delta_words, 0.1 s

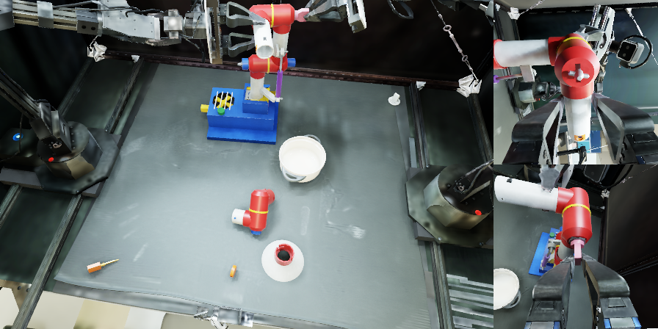R 123 440 657, -87 48 10, -4 -28 96, 7. L 20 442 604, 100 1 3, 1 -100 0, 33. Camera 777, -1 84 54, 100 2 0

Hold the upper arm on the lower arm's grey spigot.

R left 1 up 1 away 1 tipnear 11 ccw 1 close 7 L right 0 tipaway 0 close 33
